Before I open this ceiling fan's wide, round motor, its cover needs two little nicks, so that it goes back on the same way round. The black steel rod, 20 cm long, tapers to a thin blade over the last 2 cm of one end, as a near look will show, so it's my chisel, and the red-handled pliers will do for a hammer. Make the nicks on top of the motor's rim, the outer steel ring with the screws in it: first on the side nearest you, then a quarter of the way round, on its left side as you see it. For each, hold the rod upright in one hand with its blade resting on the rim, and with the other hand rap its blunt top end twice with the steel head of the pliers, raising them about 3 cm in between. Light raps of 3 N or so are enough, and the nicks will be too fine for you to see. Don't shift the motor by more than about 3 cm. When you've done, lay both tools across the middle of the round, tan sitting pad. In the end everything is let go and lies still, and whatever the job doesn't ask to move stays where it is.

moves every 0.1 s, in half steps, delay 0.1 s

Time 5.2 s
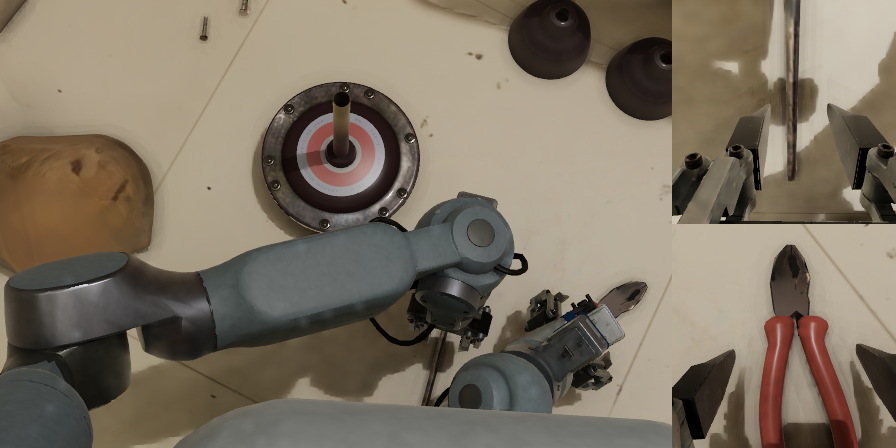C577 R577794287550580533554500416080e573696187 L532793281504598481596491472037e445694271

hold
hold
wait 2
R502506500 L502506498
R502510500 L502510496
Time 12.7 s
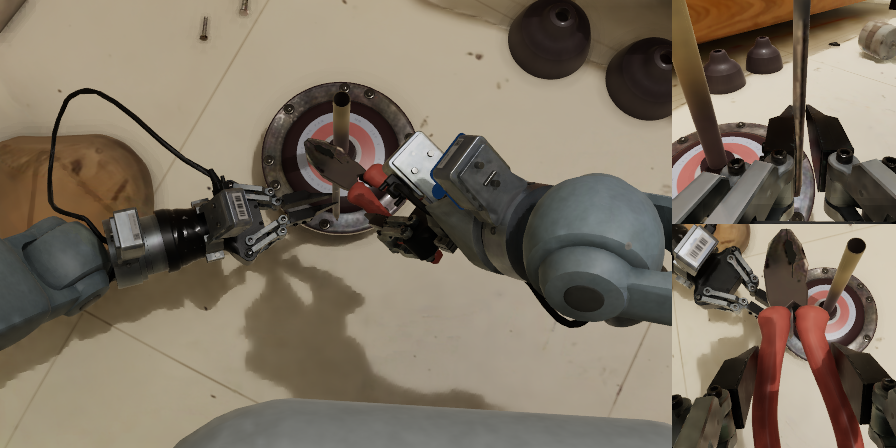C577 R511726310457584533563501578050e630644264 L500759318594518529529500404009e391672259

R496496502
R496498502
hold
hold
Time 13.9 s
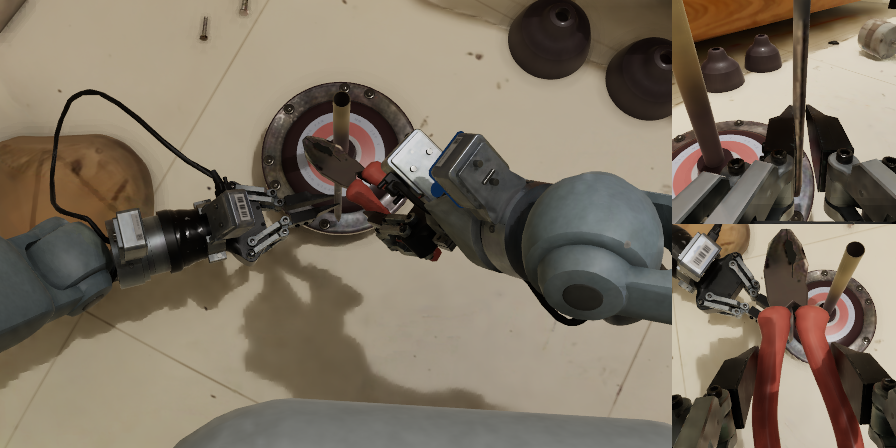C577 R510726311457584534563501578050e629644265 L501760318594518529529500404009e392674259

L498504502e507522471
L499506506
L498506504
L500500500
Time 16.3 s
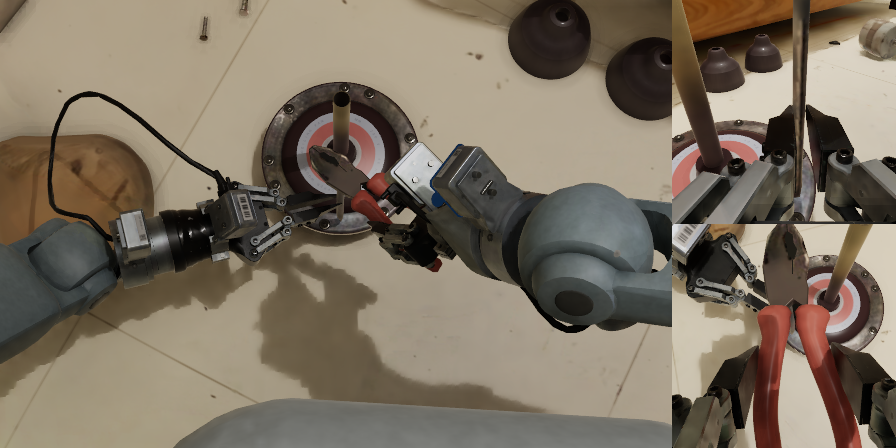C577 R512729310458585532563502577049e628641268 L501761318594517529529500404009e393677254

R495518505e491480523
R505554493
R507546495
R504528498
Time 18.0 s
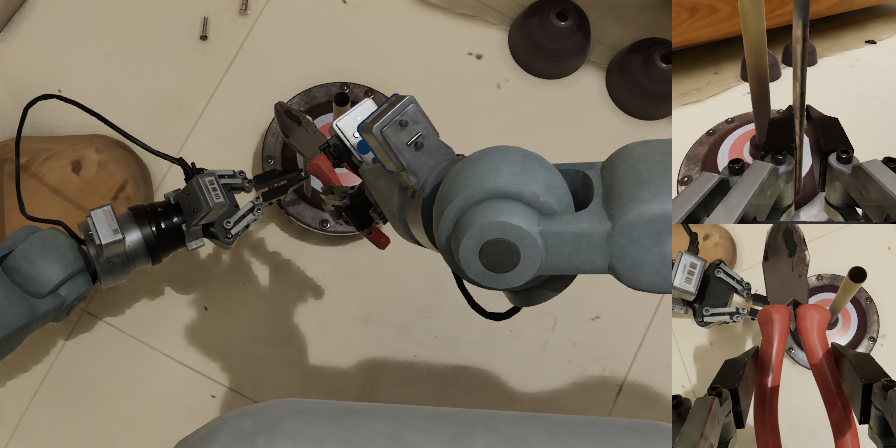C577 R500723316466587535575503566049e613636287 L491758326589519542543500410009e389675249

R459500541495514495490 L463488547502486498492
R455496542498514498490 L467490544502488498492
R473498529500510500490 L479490529502492498492e508514479
R482504522498510498490 L489494527504492498492e513522472
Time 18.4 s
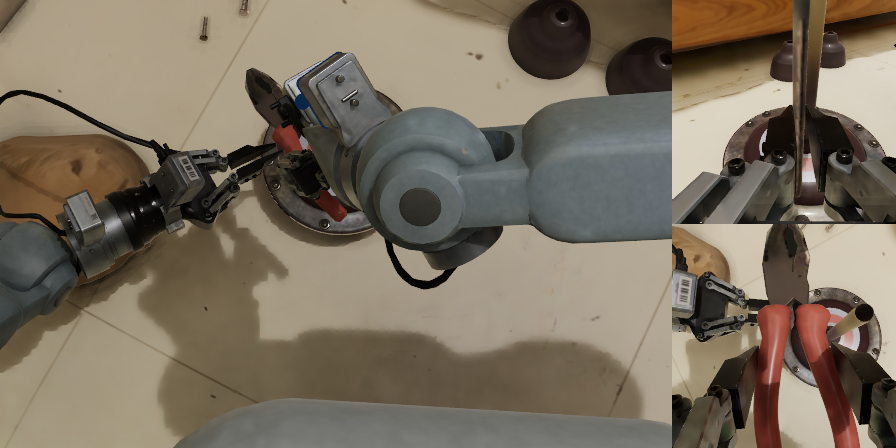C577 R492723323472589536581502558049e602636296 L484758333585519550551499414009e389675247

R486510522496512496490e464494520 L495496529504488496492
R485506524498512496490e464494520 L495498529502488498492
R493506523500510496490 L497496523502490498492
R494506517498510498490 L498494520502492498492e512516482
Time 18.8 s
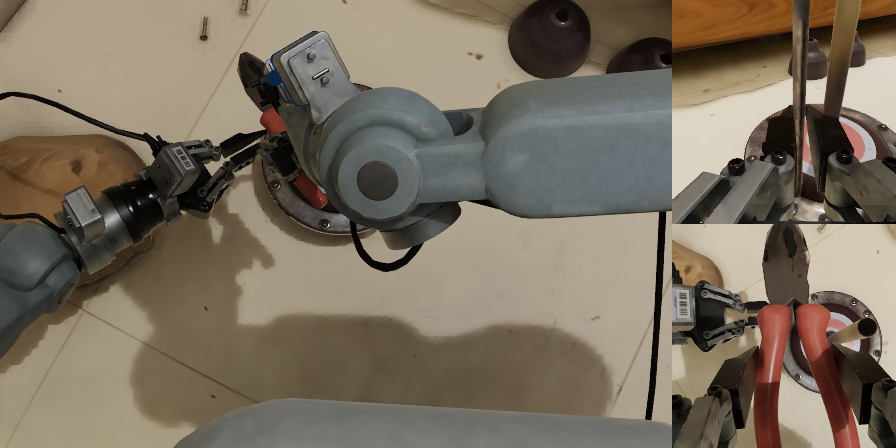C577 R489724327477590537586501551049e595636299 L481760339580519556557500418009e391679243

R493504513498508500490 L502494516502494498492e514518478
R495502507 L501494512
L503498506
L504498504
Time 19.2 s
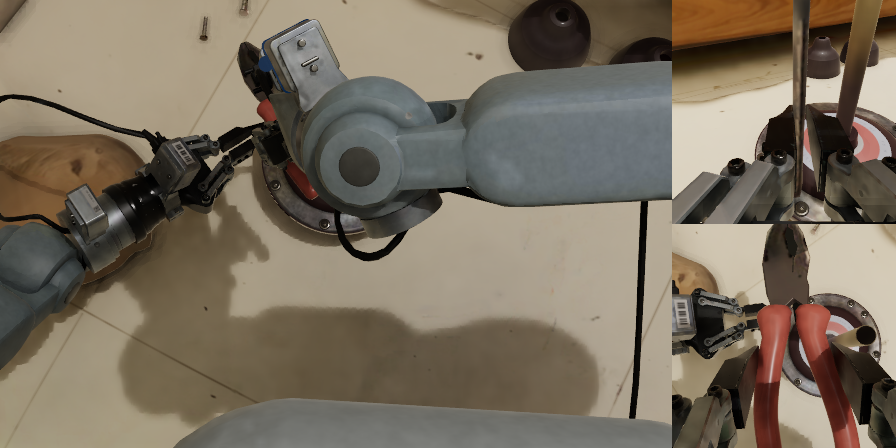C577 R488725329478590537587501549049e593636300 L481761340579519559560500420009e393681241

L504500502e515516488
L504502502e516518484
hold
hold
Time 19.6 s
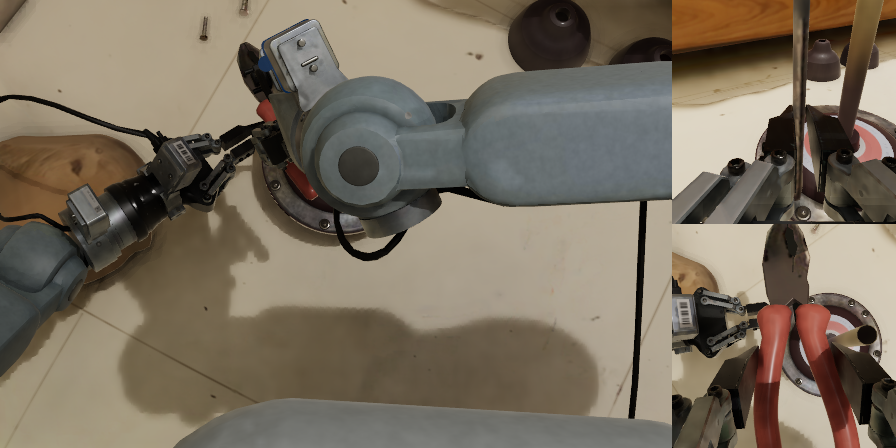C577 R488725329478590537587501548049e593637300 L481761341579517559560500420009e395683239

hold
L504502498
L504502498
L502502498
L502502498
L502502498
R498524502500500498490 L502502498
R497550506 L502502498
R500556502 L502502498
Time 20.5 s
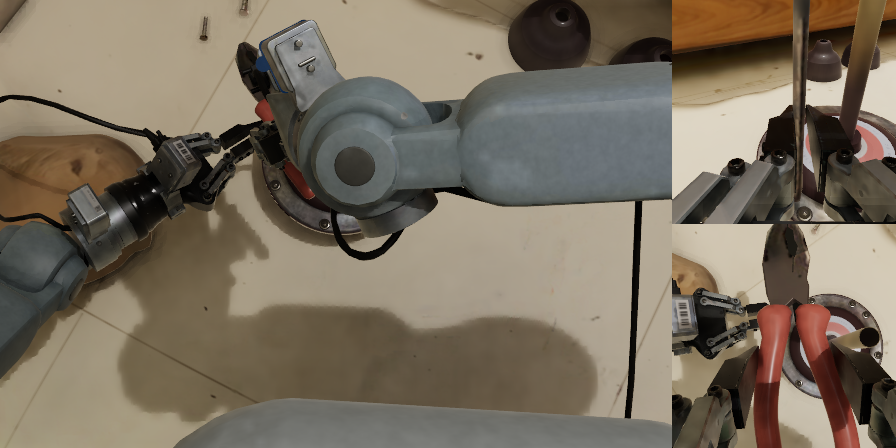C577 R487727330478590537587501549049e592638300 L481761341579517559560500420009e395684239

R506546499 L502502498
R502526500 L502502498
R502516500 L502502496
R502470498 L502502496
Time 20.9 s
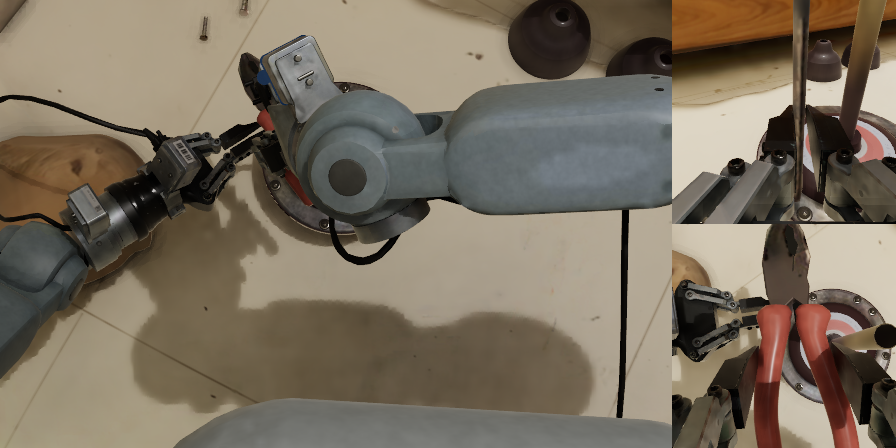C577 R487734330479590537588501548049e591641300 L481761341579517559560500420009e395684239

R504430498 L502502498
R496460504e508496497 L502502498
R497520506e501528492 L502502496
R505556493 L502502496
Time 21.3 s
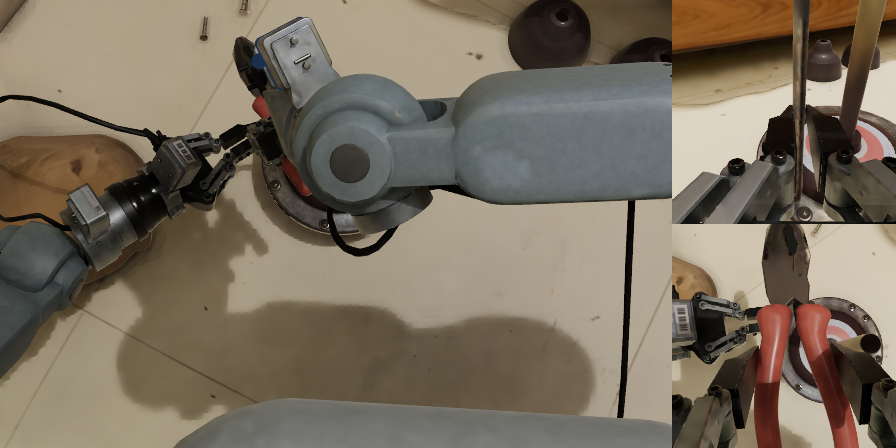C577 R487729330478590537587501549049e592640300 L481761341579517559560500420009e395684239

R505548495 L502502498
R502526502 L502502498
R502516498 L502502498
R502470498 L502502496
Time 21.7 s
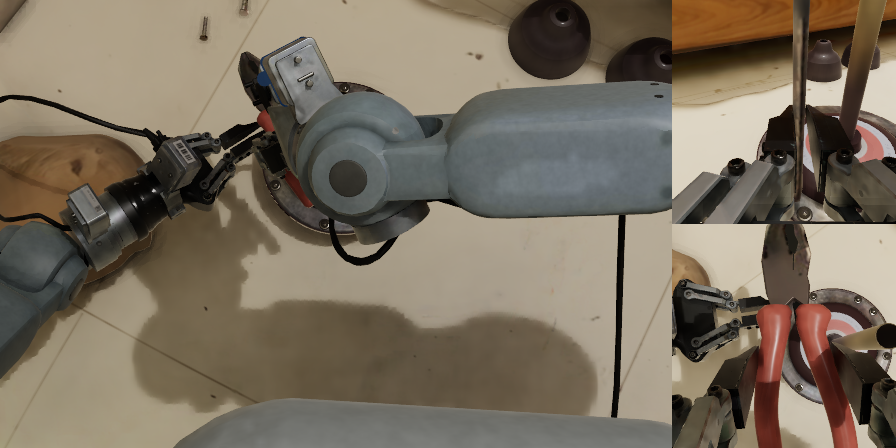C577 R487735330479590537588501548049e591643299 L481761341579517559560500420009e395684239

R502428498 L502502496
R496436504 L502502498
R497470508 L502502498
R504500498 L502502496
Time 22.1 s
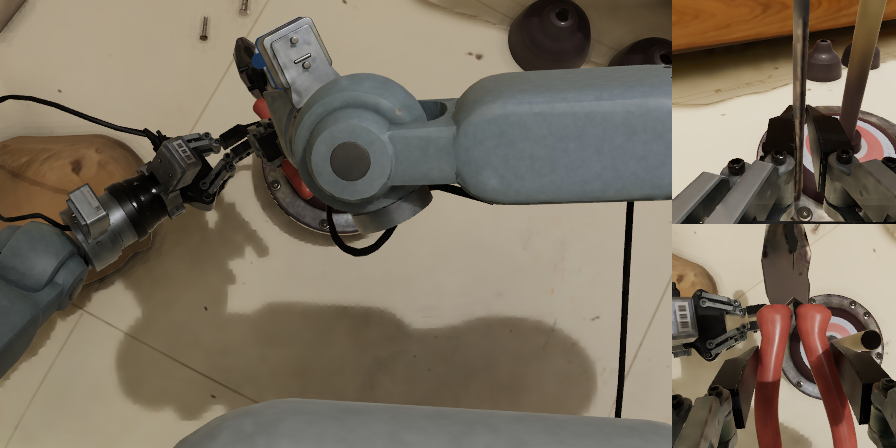C577 R487726330479591537588501548049e592640300 L481761341579517559560500420009e395684239

R504502498 L502502496
R504502498 L502502498
R504502500 L502502498
L502502496
L502502496
L502502498
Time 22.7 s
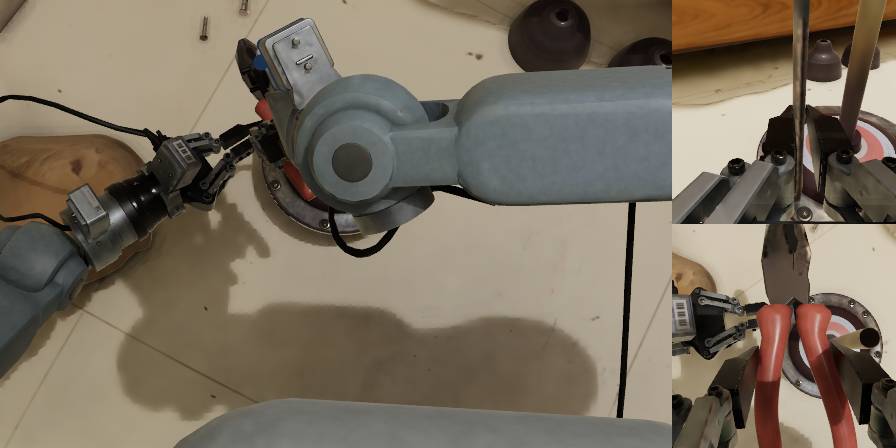C577 R488726330479591537588501548049e593639300 L481761341579517559560500420009e394683238

L502502498
R498492498500486502490 L491496495487494506492
R496486496503472506490 L479492492473486509492
R498486496503470506490 L468486484469484512492
R495492491503470506490e526456497 L472476485471484509492
R488496487503468508490e518450500 L467472492473484509492
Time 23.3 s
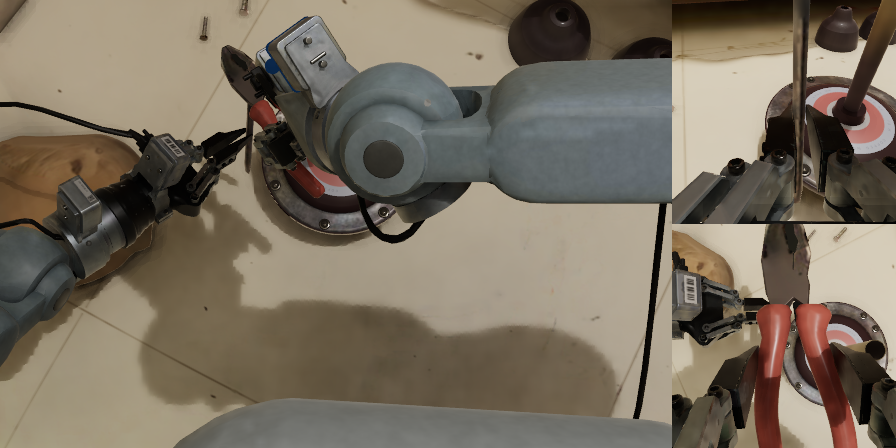C577 R485724328467589532575504566049e598635298 L473763339568539562570489429009e386674234

R490498487503468506490 L463476490473484509492
R490506483503470506490 L454484489473482509492e468458482
R484510482503470506490 L450488490473482509492e474462483
R486516480501470506490e491456511 L444494490473482509492
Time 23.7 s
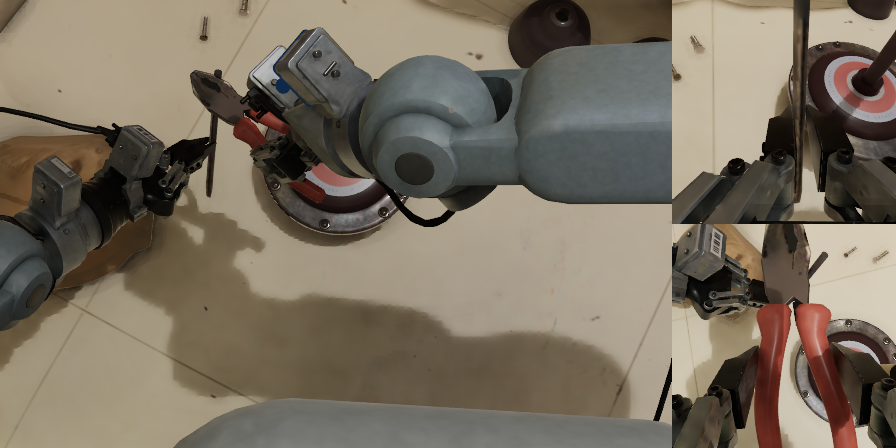C577 R482724325457587526559506580049e600629298 L463763336558556559579482441009e379666232

R482516482501472506490e482448516 L441496491473484509492
R493510495504482502490 L466492498486490504492
R491514491502484504490 L466494500487490506492
R480518482503476506490e481482510 L453506491477486507492
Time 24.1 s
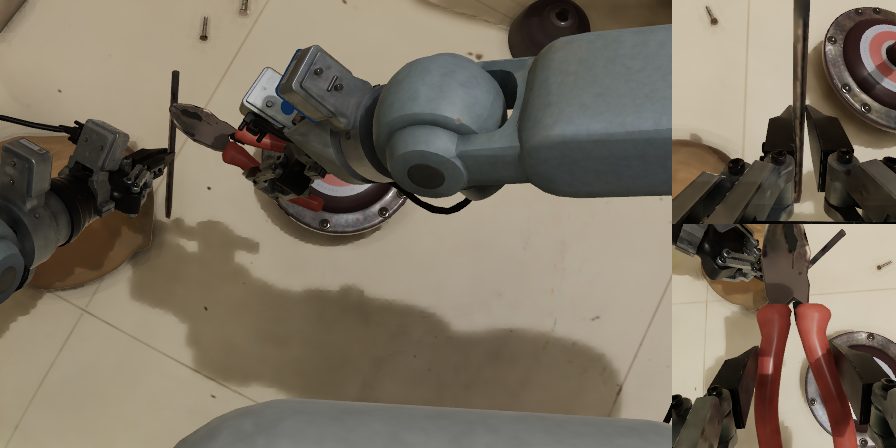C577 R479727320449584518542507590049e598623300 L451766332547571553586477455009e375659231

R486518486500482504490e475476513 L460498501485490506492
R486520488502482504490 L460498505487490506492
R482524486503476506490 L449506498479486509492
R484522484500482504490 L456502505485490508492
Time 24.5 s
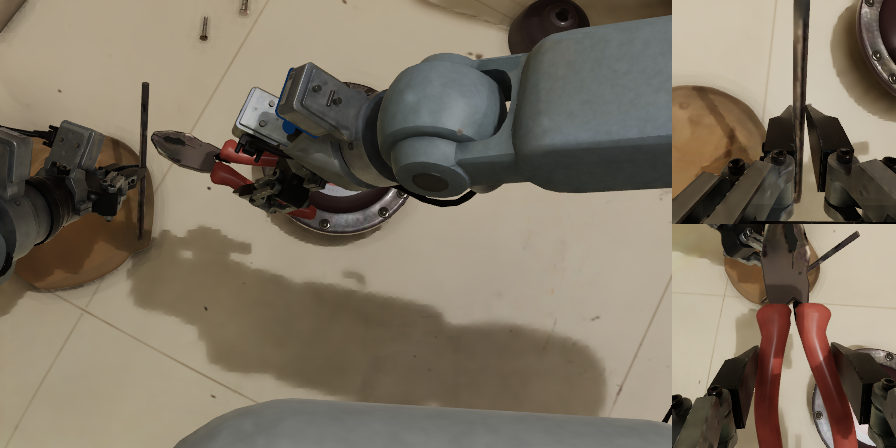C577 R475731316443582510526507596049e595621302 L440770329537582543591476467009e374657232

R484526484500482504490 L459502507487488508492
R477530479503476506490 L447514498479484509492
R484526482500482504490 L458506505485490506492
R484530482500480504490 L459508511485488508492
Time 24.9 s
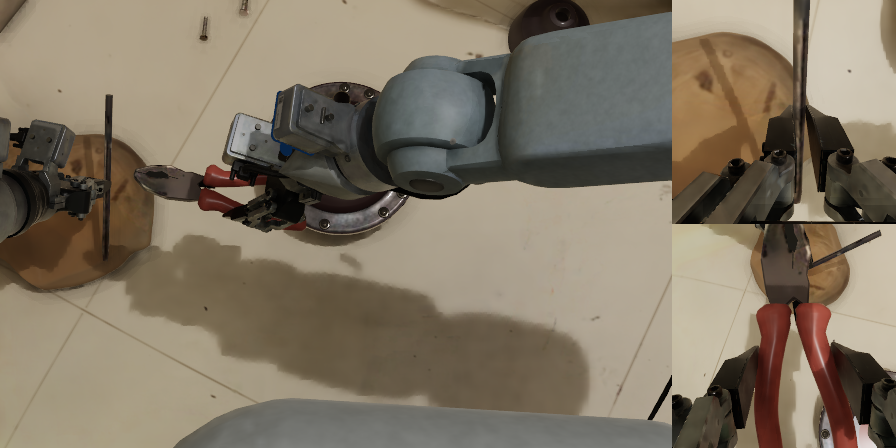C577 R472735312440580502513507599049e591623303 L430773327529590534595478478009e374656234

R475536479503474506490 L452518502477484509492
R482530484500484504490 L467510508487488506492e500492532
R484534486500482504490e486536502 L465510512485488508492e500492538
R478540480503474506490e480548500 L453522497475486511492
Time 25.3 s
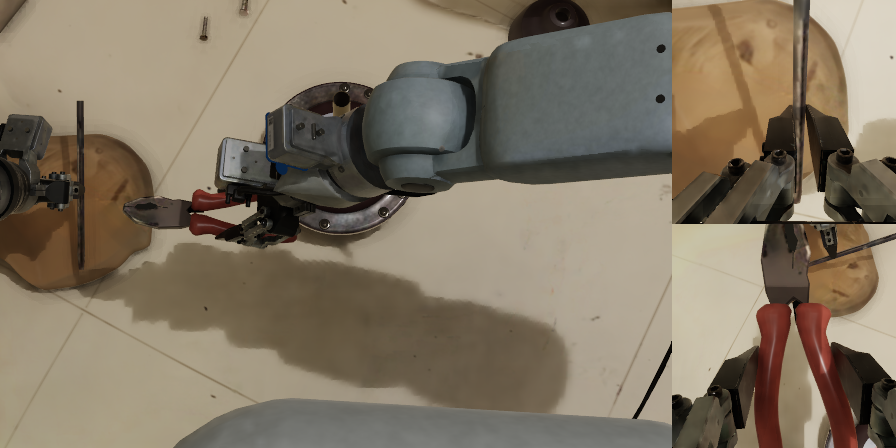C577 R469741308438578494496505600049e586627305 L421777324521596521598481490008e374656240

R473550473501470508490 L452528502471482511492
R471552477501470508490 L450530504471482513492
R480558484501472506490 L453528508474484517492
R484554486501474506490e473560493 L463528508476486515492
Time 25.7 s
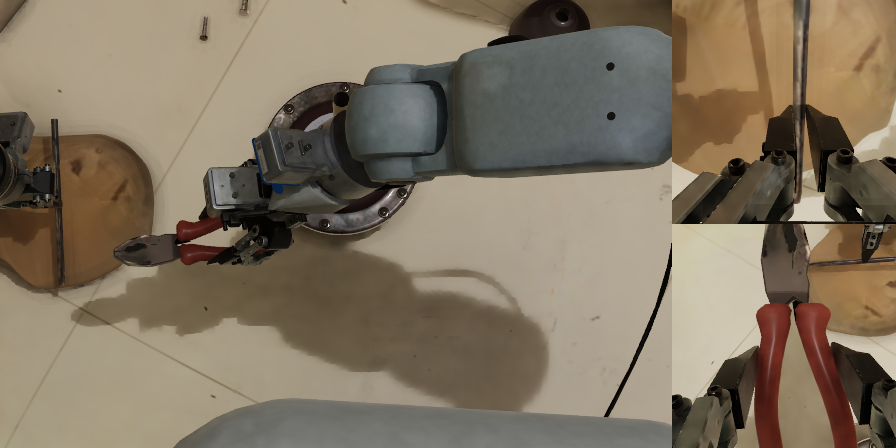C577 R464751302437575480474503596049e580636305 L413784322511599501599489508008e377652256

R489540493500482504490e489558489 L479518509483492510492e526472586
R485530496501490506490 L477512513487494510492
R484524498501488506490 L485512510489492507492
R487524493500488504490 L493510511491494507492
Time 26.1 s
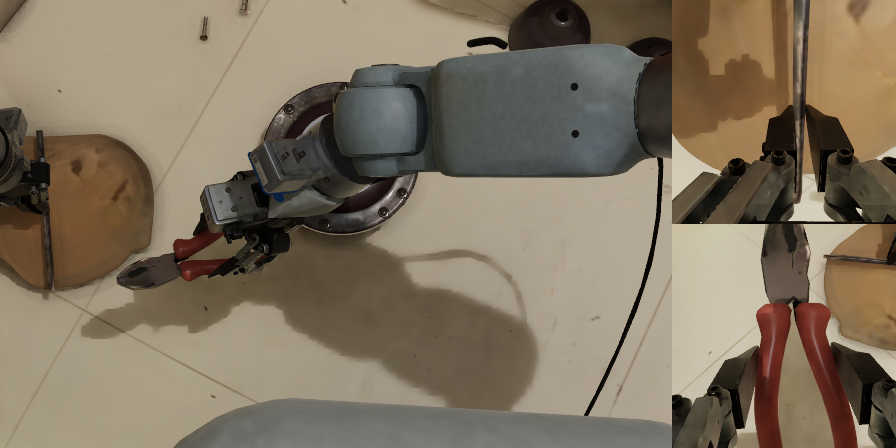C577 R462757301438574474463502593049e577643304 L410788321507599490599494514008e381648270

R492522497500492502490e495536489 L491508509493496507492
R496518496500492502490e502540486 L493506509493496505492e528484547
R490512497498496504490 L497506508494496503492e527484545
R490506501 L495502511
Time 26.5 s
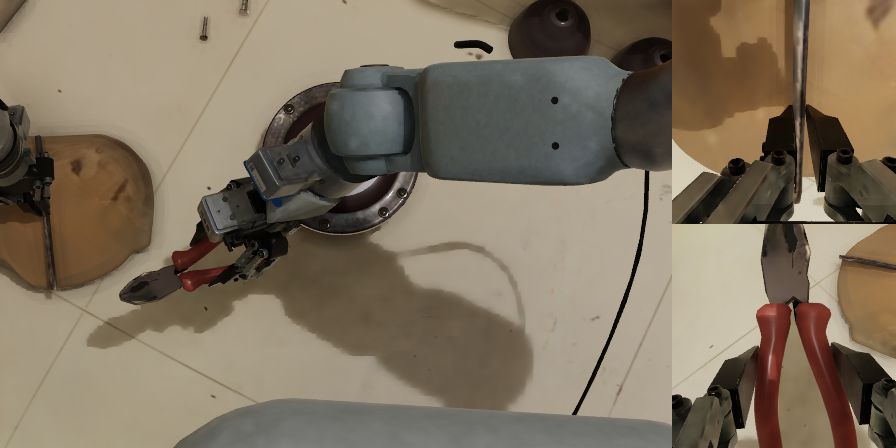C577 R462762300439573470456501590049e575649303 L410791321505598483598499518008e387646279

R494502499 L495504509
R494498499 L501506508
R494496499e509522489 L507508507e517492522
R494498499e512526486 L507508505e517490526
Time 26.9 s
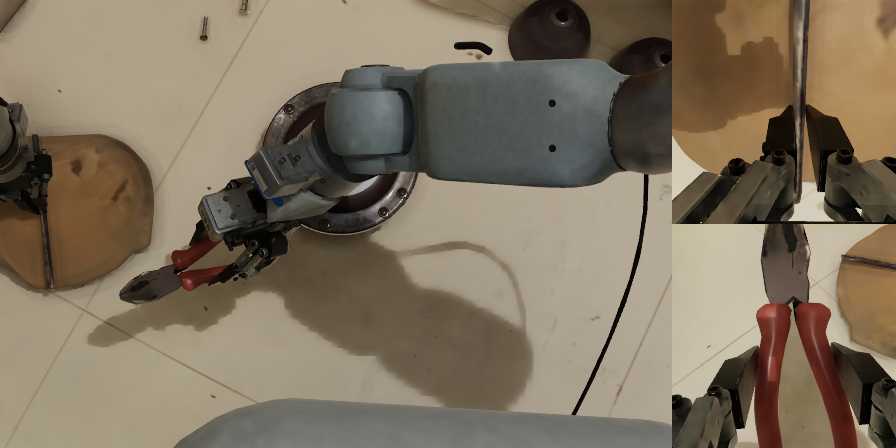C577 R462763300439573470456500590049e575650302 L408792322504598483598499519008e389645282

R492496499 L501502506
L501500506
L503498508
L505498507
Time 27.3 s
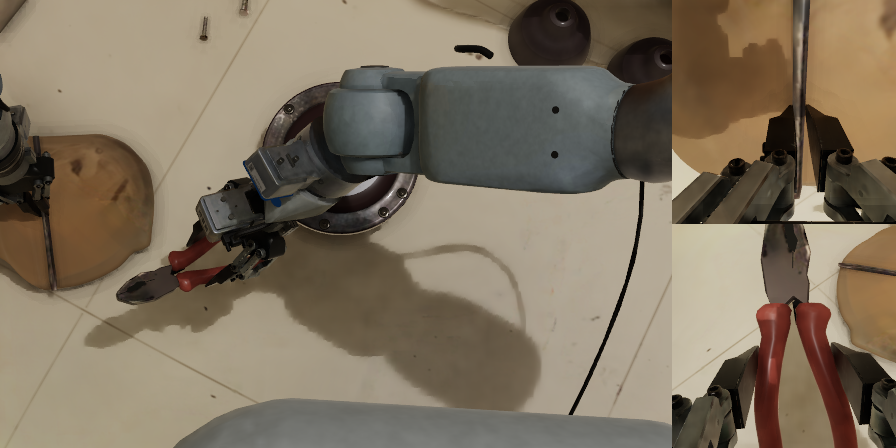C577 R461762299438572469456501590049e576652301 L409792322504598483598500518008e390644285

L505498507
L505498507
L505498505
L504498502
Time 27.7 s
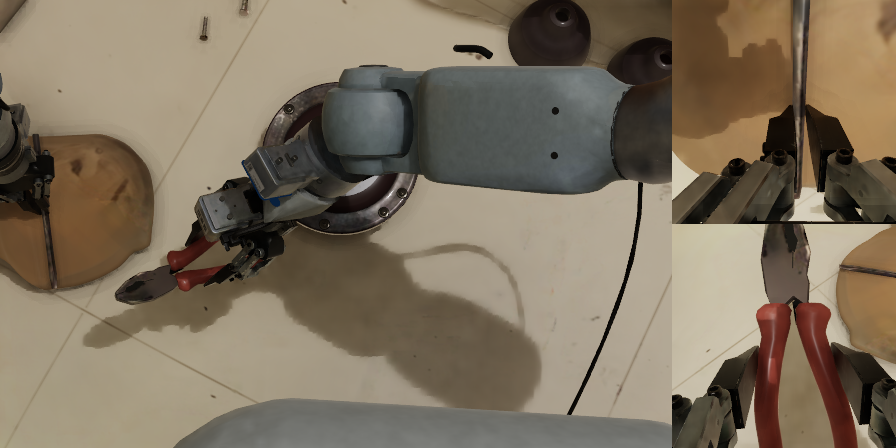C577 R461762299438572469456500590049e576653301 L409792322504599483598499519008e390644285

L502500502
hold
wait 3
L500500500498500500516
L500498500498500500516
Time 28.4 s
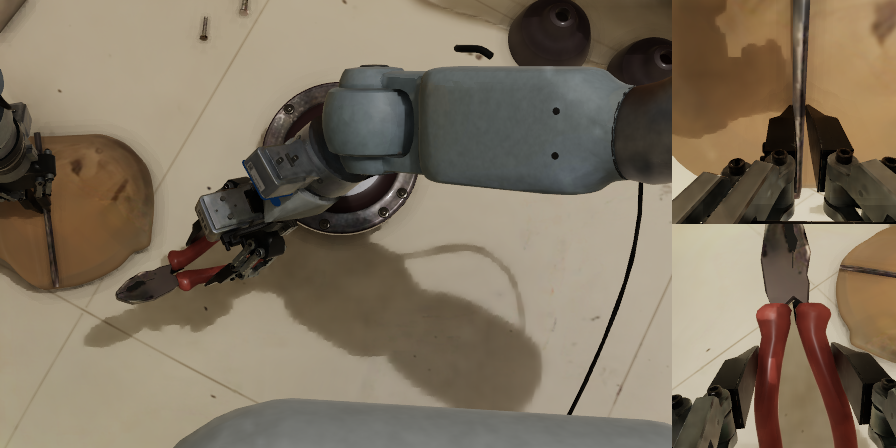C577 R461762300438572469456500590049e576653300 L409792323504599483598499519009e390644285

L500498498500500502514
L498496498e508484515
L504460498506514497500e482450500
L506424497513530494500
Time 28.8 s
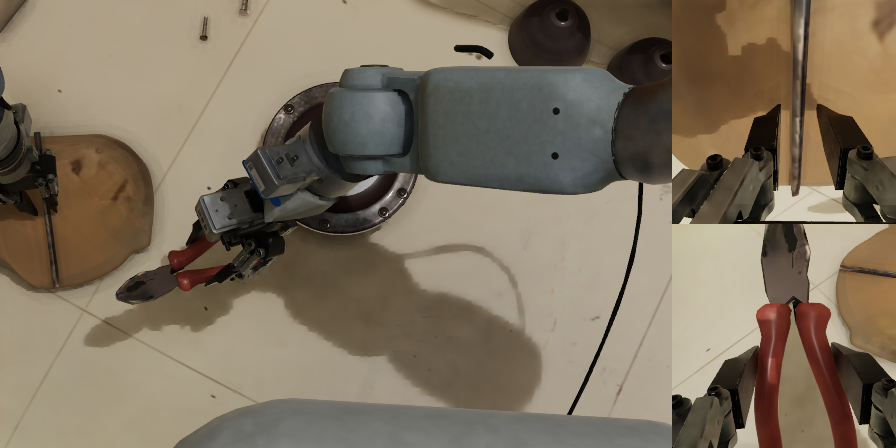C577 R461762300438572469456500590049e576653300 L409791322503599484599500517023e390641285

L521408489517534490540
L538412479515534488540
L553416474515534488540e458434453
L555418471515534490525e462440450
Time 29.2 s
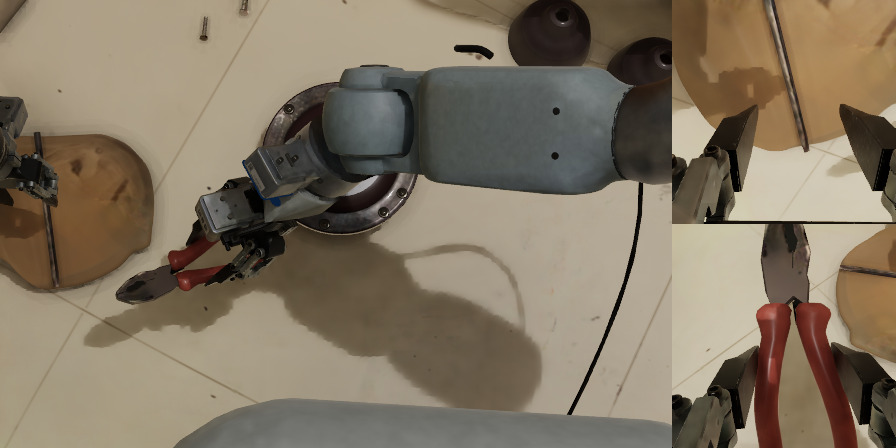C577 R461762300438572469456500590049e576653300 L412772320506600495599494490064e379627275

L558424465515536490514
L564428462515534490505
L570436458515534490500
L573442457515536490500
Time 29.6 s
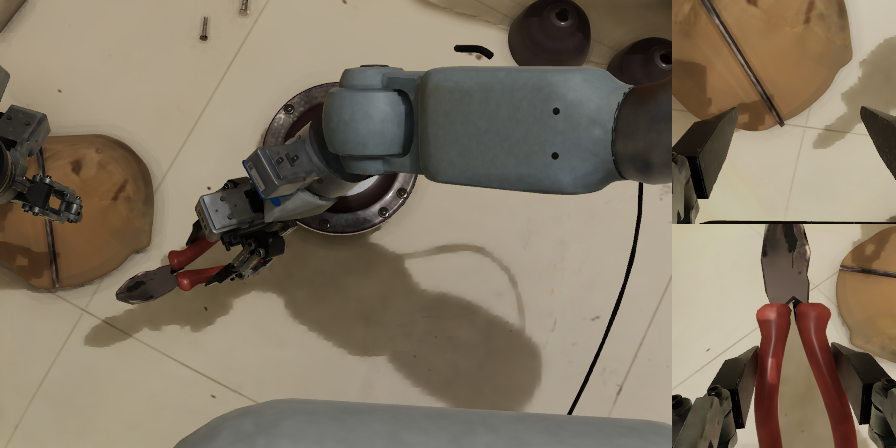C577 R461762300438572469456500590049e576653300 L423759314511599505593491464077e372619264

L571454457513532490500e483482460
L570462460513530490500e488484469
L549474472509522493500
L551482470509522493500
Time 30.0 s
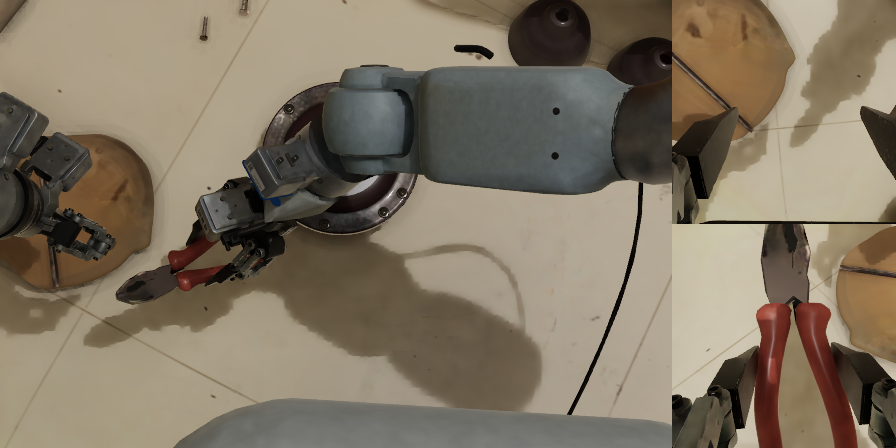C577 R461762300438572469456500590049e576653300 L435751306518598510583490445077e369617256

L557484469513528492500
L545488471507520493500
L545498475507520493500
L554504478513530494500e509496525
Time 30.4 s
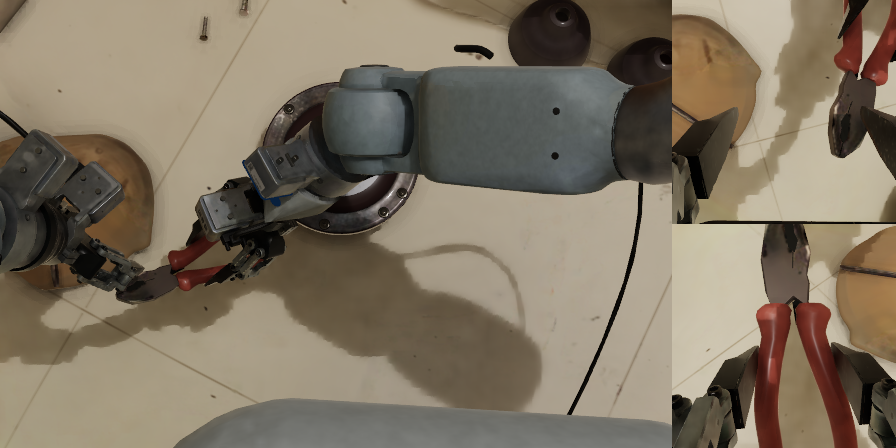C577 R461762300438572469456500590049e576653300 L444749303524596515572493431077e369617256

L561520467513534492500e515500541
L549526474511528493500
L530526480507520495500
L517528490506516497500
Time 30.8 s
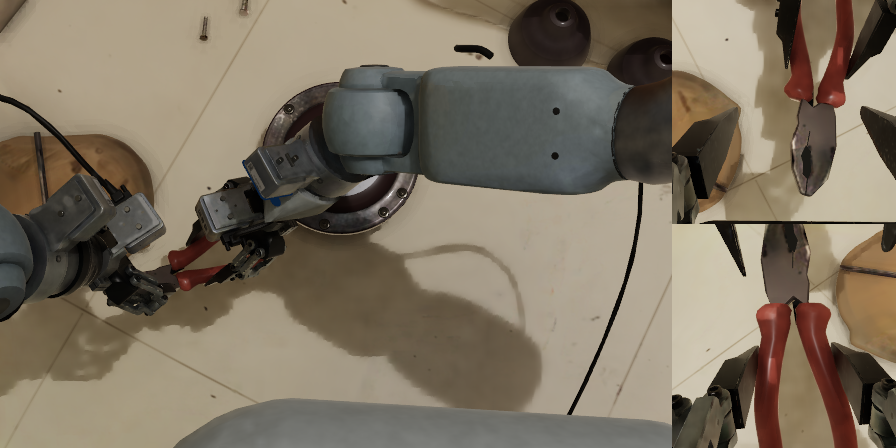C577 R461762300438572469456500590049e576653300 L453752299532593518558496419077e371617261

L511528495504512498500
L508526497502510500500
L506522497502508500500
L506518499504506500500
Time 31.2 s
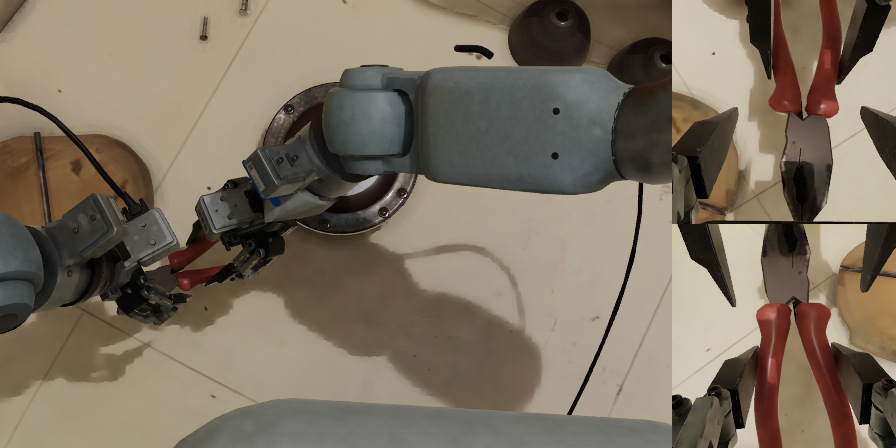C577 R461762300438572469456500590049e576653300 L457757298536592518550498413077e373619267

L504516500504506500500
L504516500502506500500
L504516500502506500500
L502512500
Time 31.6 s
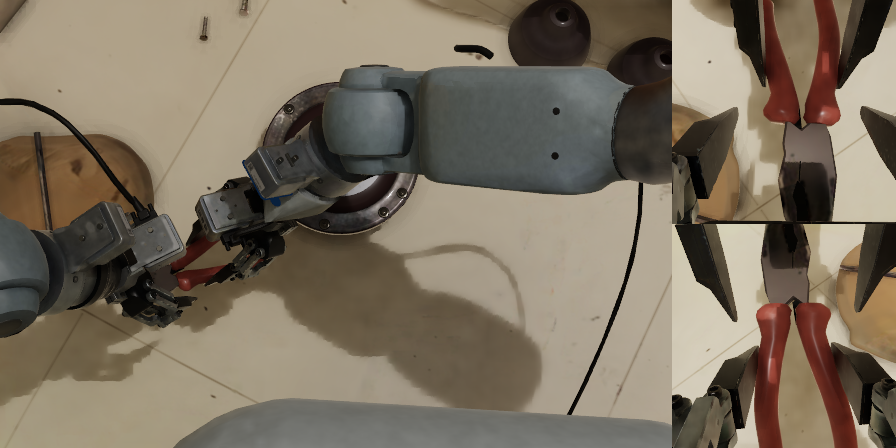C577 R461762300438572469456500590049e576653300 L458760298537591519546499411077e375620270

L500508500e500508498
hold
hold
hold
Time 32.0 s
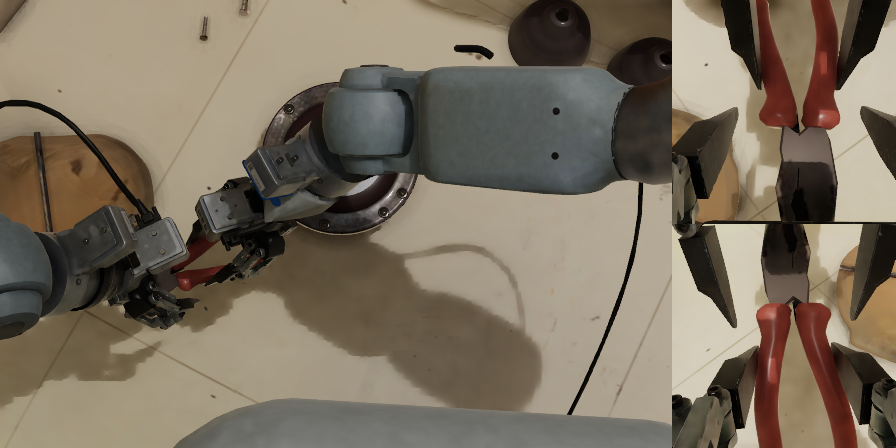C577 R461762300438572469456500590049e576653300 L458761298537591518545500411077e375621270

hold
L498500500500500500460
L498500500500500500460
L500500500500500500460
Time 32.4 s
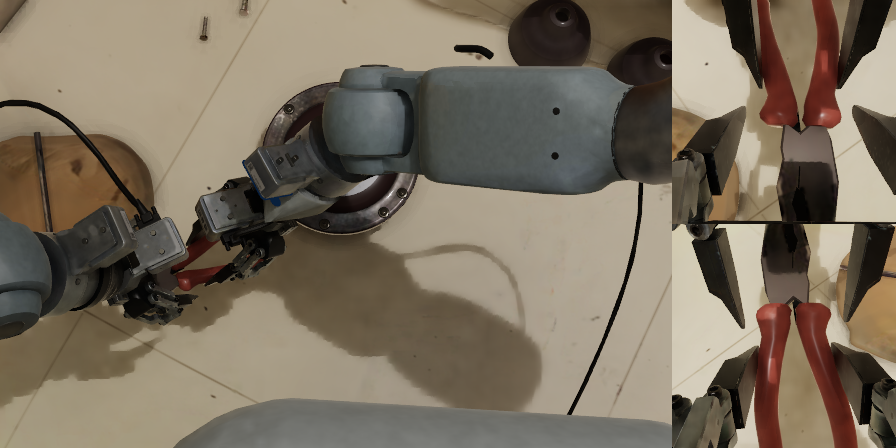C577 R461762300438572470456500590049e576653300 L458761298537591518545499411049e375621270

L500500500502500500460
L500500500502500500460
L500500500500500500460
hold
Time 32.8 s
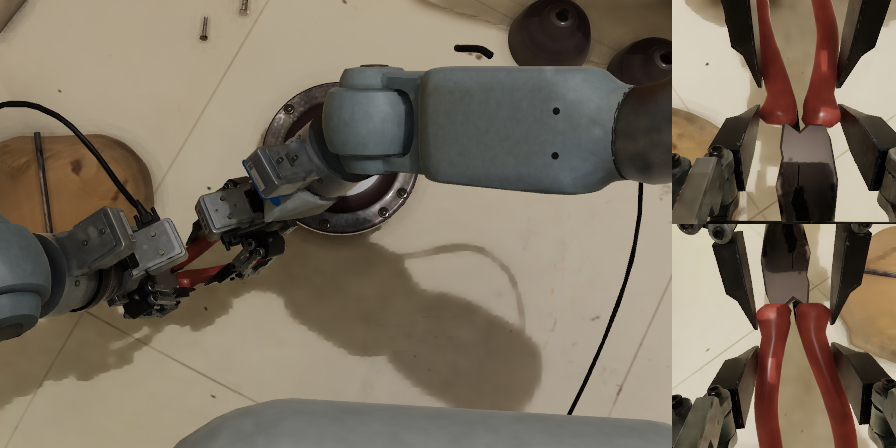C577 R461762300438572470456500590049e576653300 L458761298537591519545500411050e375621270

hold
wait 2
R500500500500498500530
R500500500500498500530
R500500500500500500527
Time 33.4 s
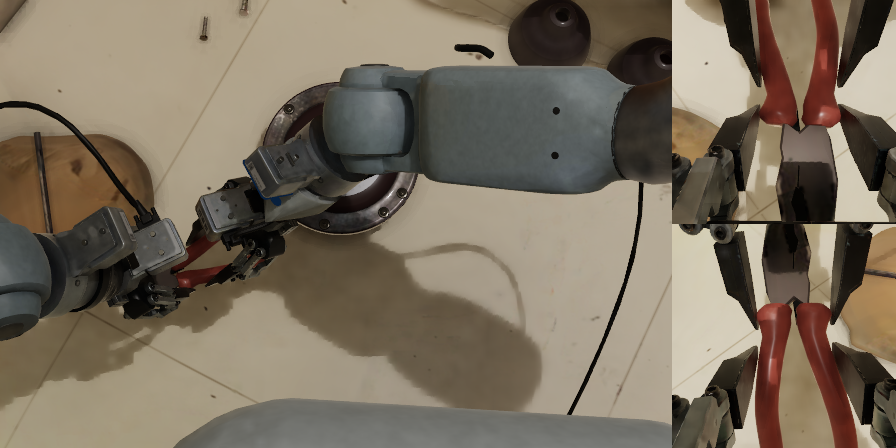C577 R461762299438572469456500590069e576653300 L457761298537591519545500411050e375621269

R502500502500500500509 L504498500
R513476505e525502493 L477492497505486495490
R523454509e543490493 L453488491509470493490
R520448514 L439498491509462495490
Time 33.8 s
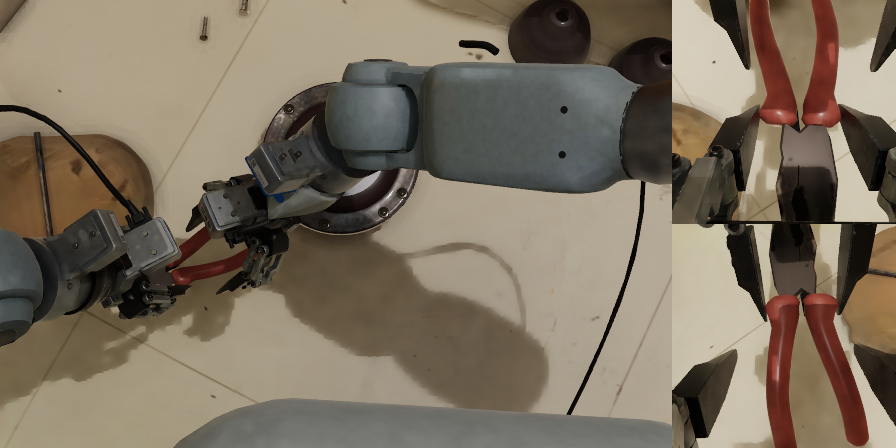C577 R463760300439573469456501590078e578652300 L454760299537590524551502414050e373621266

R517452508 L451504496509462495490
R517460508 L455510507509462493490
R517464508 L455516511507462493490
R515468506e525494493 L454522523509462495490
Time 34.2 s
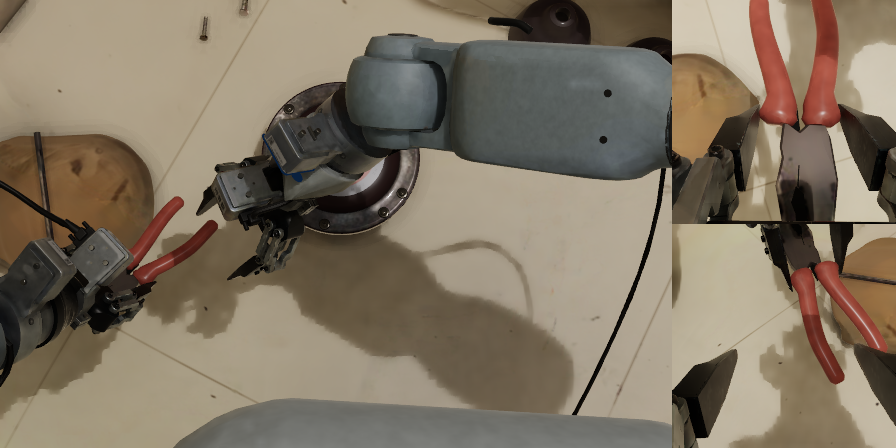C577 R466751302438572469456500590078e585648300 L444761299532586539573504431050e369622256

R515470506e525498491 L457524527511464495490e505528505
R513472507 L461528527509464495490e507534511
R513474505 L457532529509462495490
R513474509 L462534533511464495490
